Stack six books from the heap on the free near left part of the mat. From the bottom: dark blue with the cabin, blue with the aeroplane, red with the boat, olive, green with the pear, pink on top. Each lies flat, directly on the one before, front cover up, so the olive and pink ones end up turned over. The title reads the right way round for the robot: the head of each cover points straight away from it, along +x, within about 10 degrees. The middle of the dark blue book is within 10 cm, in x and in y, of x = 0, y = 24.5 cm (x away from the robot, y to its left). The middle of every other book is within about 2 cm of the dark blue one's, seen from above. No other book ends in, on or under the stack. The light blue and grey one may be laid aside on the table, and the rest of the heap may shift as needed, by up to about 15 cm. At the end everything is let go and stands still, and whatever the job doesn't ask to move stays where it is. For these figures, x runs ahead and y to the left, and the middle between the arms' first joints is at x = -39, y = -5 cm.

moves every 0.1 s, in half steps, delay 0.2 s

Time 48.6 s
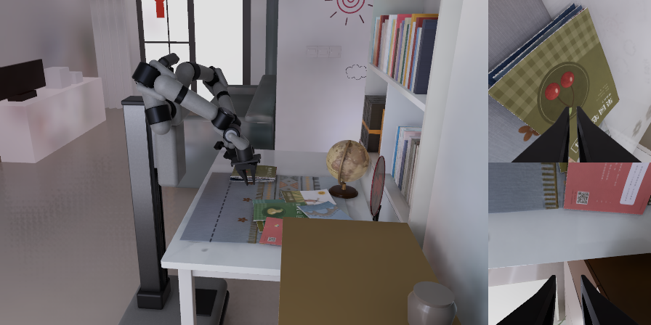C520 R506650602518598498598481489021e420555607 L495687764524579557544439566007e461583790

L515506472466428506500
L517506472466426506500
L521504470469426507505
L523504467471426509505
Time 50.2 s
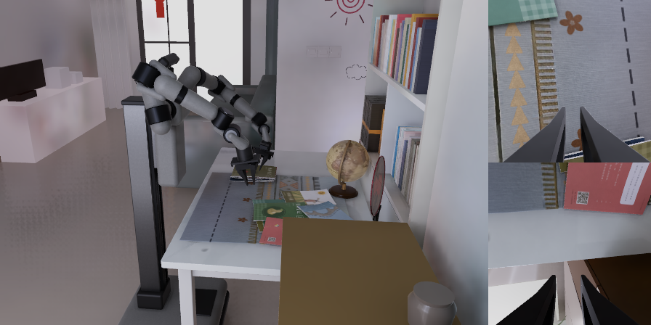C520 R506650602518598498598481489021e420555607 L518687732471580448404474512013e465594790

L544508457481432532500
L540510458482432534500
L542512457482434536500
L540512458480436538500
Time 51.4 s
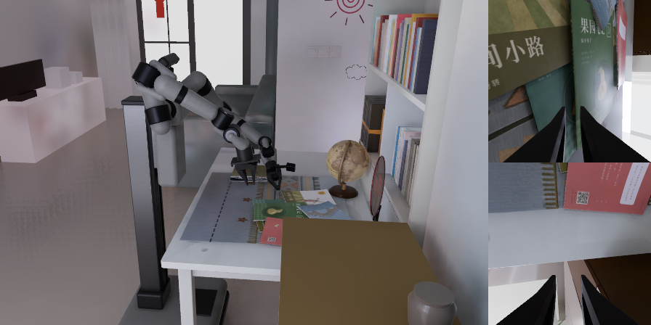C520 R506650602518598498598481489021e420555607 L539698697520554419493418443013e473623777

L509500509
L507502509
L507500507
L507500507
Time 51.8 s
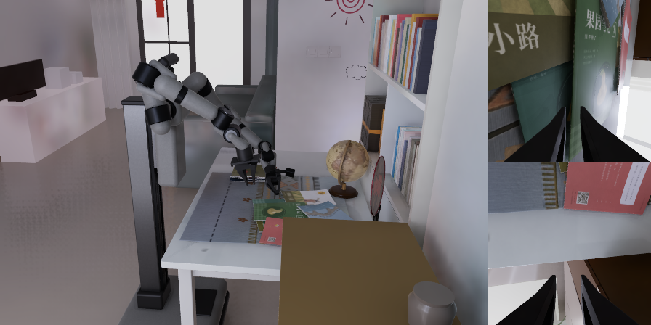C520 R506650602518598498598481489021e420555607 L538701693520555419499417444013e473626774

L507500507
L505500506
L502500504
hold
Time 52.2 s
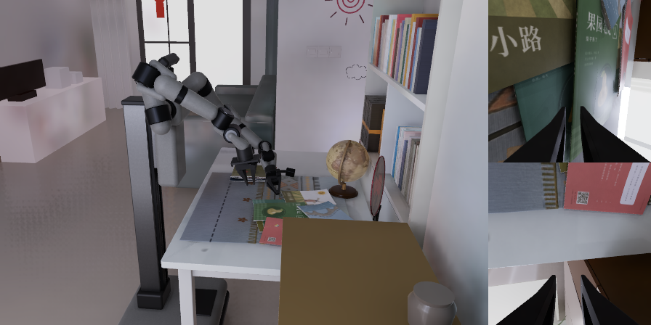C520 R506650602518598498598481489021e420555607 L539701694521555419499418443013e473626774

hold
hold
hold
hold
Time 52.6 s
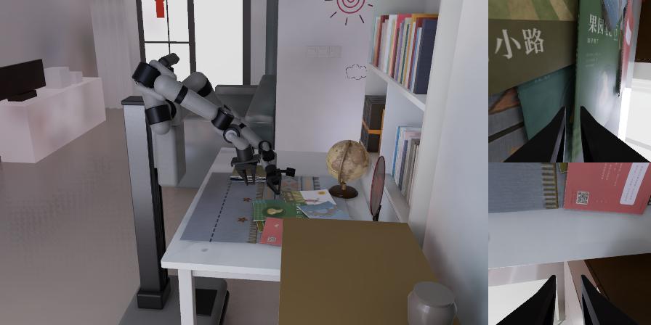C520 R506650602518598498598481489021e420555607 L539701694521556420499418443013e473626774

L504510483500498498500
L511518467
L506522461500498498500
L496518458
L493518469
L493522473
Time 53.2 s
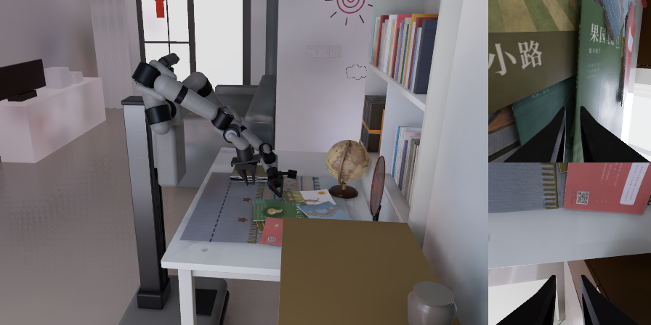C520 R506650602518598498598481489021e420555607 L542703691524556421499418442013e474628771

L493522471
L493520469
L493516471
L495514470
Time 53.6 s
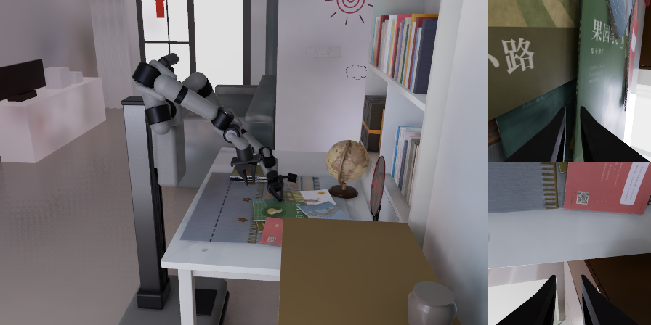C520 R506650602518598498598481489021e420555607 L542706686524556421499418442013e475631768

L495510470
L493504471
L494502481498502500487
L493504489498502500487
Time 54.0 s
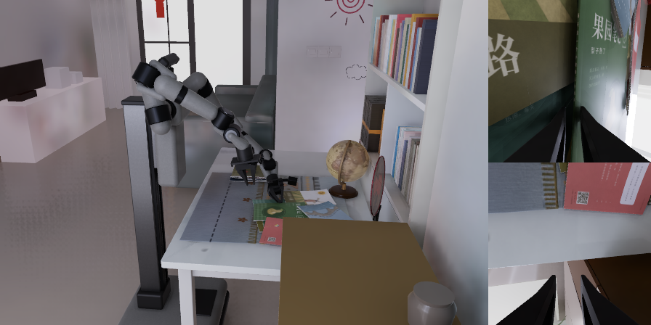C520 R506650602518598498598481489021e420555607 L542708682524556421499418442013e476632765

L493504491500502500490
L493504493500502500490
L493504491498502500490
L493504493
L493504493
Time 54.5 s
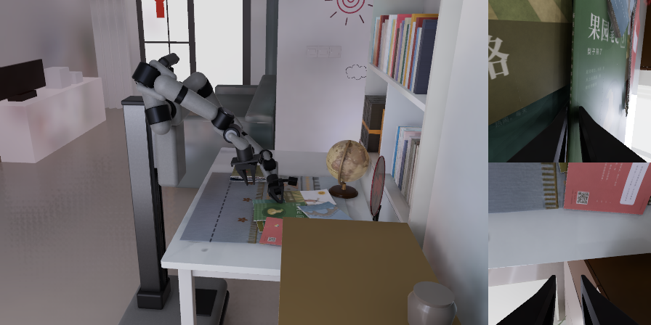C520 R506650602518598498598481489021e420555607 L542707681524556421499418442010e476633764

L493504495
L496504496
L496502498
hold
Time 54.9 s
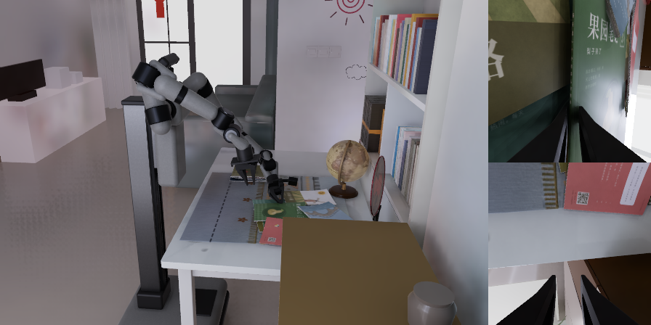C520 R506650602518598498598481489021e420555607 L542707681525555420498418443010e476633764

hold
hold
L496480498
L494458497
L465448494
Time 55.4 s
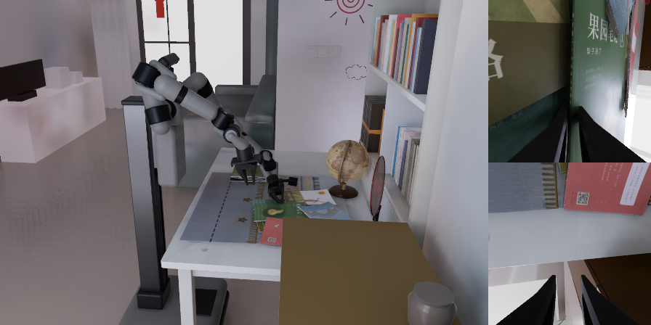C520 R506650602518598498598481489021e420555607 L542707680525555420499418443010e475633764

L443450498502500500493
L432444507502502500495
L431438513
L453412535496506500500e487420566
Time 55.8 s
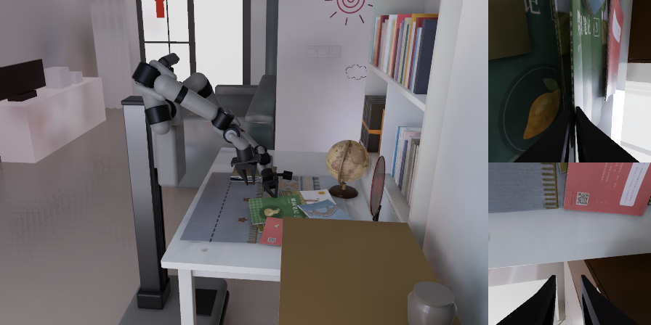C520 R506650602518598498598481489021e420555607 L533697677524554420498417444005e473630772

L473392551492510501496e491398563
L501376580497512492497
L502372590501514488497
L497390605506516485497
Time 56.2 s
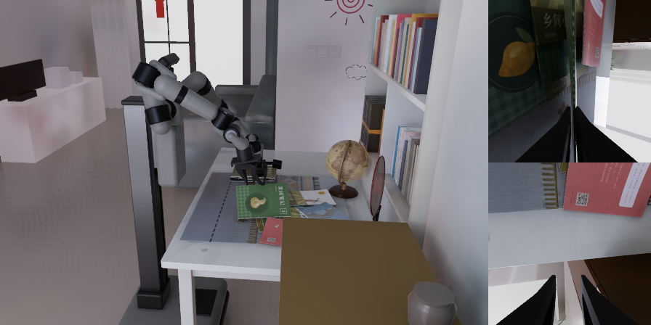C520 R506650602518598498598481489021e420555607 L521682684518553417497416446004e468617783

L499408621514514480497
L503430637520510478497
L505442640522508476497
L505456644518504480497
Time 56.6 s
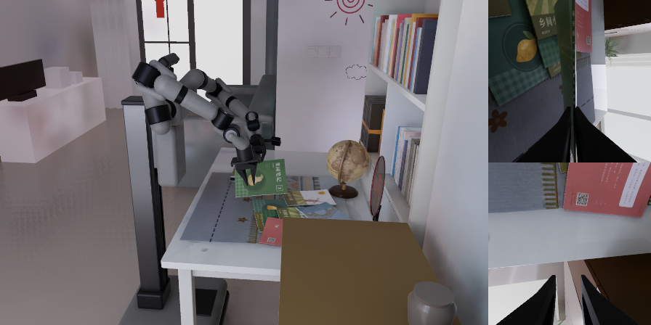C520 R506650602518598498598481489021e420555607 L519664704514556418483420442003e460595794

L503464644514500484497
L497474645513498491497
L491482646512498497497
L487496646515496510497
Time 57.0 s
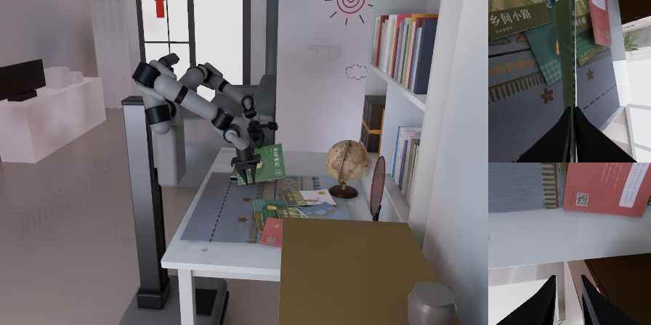C520 R506650602518598498598481489021e420555607 L519658731517563424472429435003e448579798

L483508645518494522497
L491534626513492529497
L496558611507490531497
L505566586498494520497
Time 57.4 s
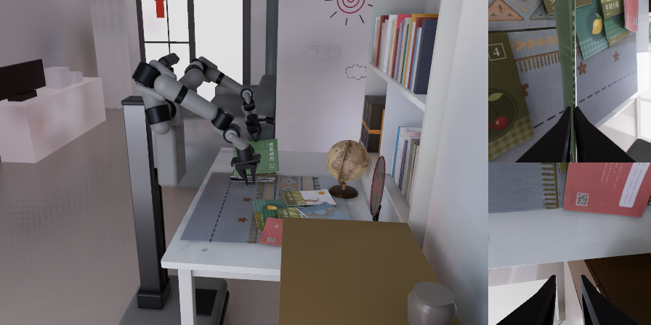C520 R506650602518598498598481489021e420555607 L515660760512573433481435426003e444574799

L507562564487500511497
L510558559482500504497
L511560561482498502497
L505562546482500502497
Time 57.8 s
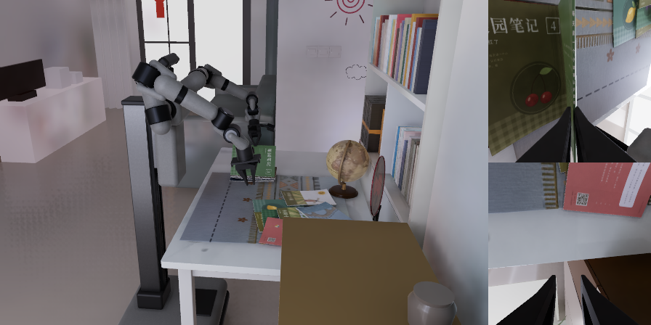C520 R506650602518598498598481489021e420555607 L516674782504573431492432427003e451586799

L508562533482500502497
L508558521484500500497
L510554515484500500497
L508528503490502499497
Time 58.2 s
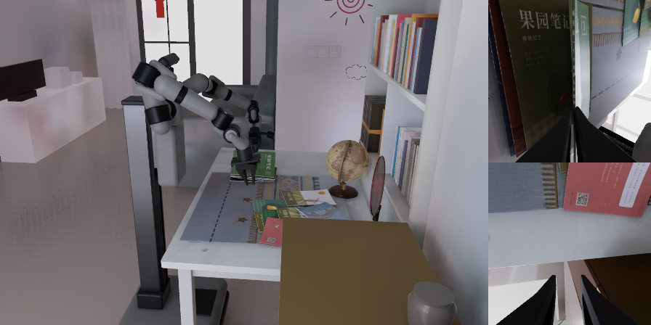C520 R506650602518598498598481489021e420555607 L516685791503566425494425434003e456597798

L508508495
L510492495
L508490499
L508490501
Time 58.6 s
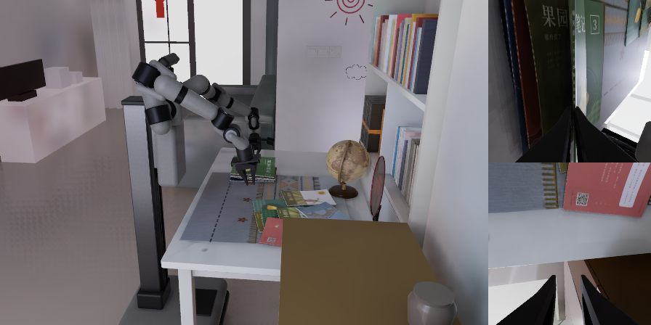C520 R506650602518598498598481489021e420555607 L516692792503562421495422438003e459606796

L510490499
L508492499
L506494499
L504496500
hold
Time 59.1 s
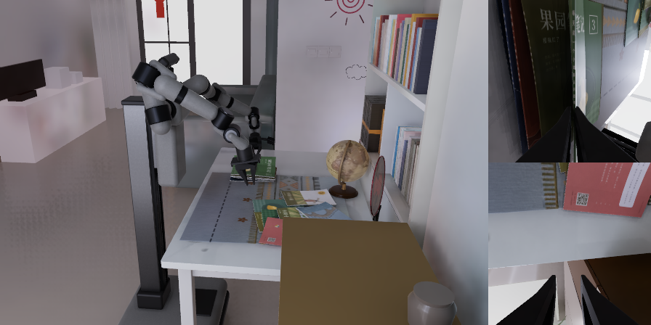C520 R506650602518598498598481489021e420555607 L517691792503562421494422438003e459605796

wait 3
L496514498500500500509
L492528497
L492536499500502500514
L492546501500500502506
L495538509498500502507
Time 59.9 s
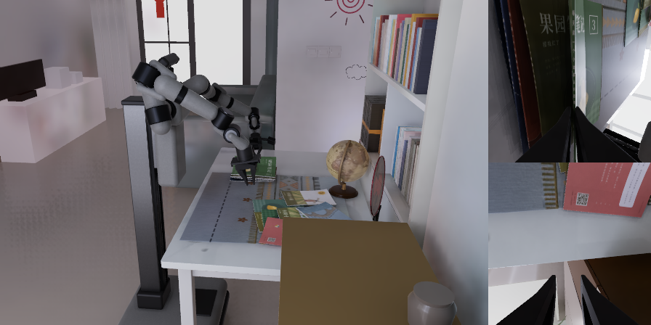C520 R506650602518598498598481489021e420555607 L517692792503562421492422438006e460606796

L496528517
L499512530500500502505
L502498538504500502500
L509458545522498498505
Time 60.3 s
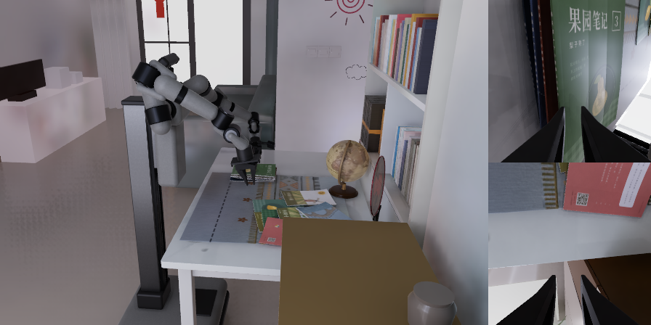C520 R506650602518598498598481489021e420555607 L517699796502563422492422437015e462611794

L512430551538498494500
L505412568548498495505
L499414581550496495500
L493452549530498499500
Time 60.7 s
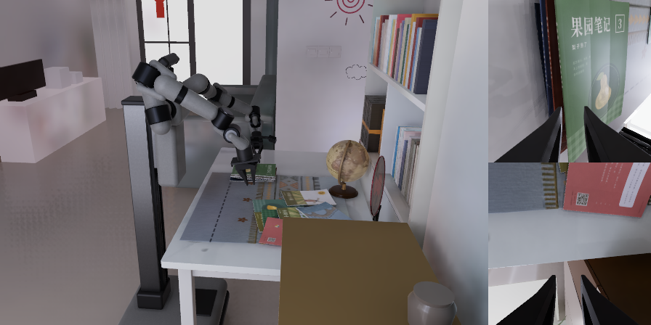C520 R506650602518598498598481489021e420555607 L520688804505577436489437423021e460602796

L494486517508498501500
L490510499
L490512497
L490510497
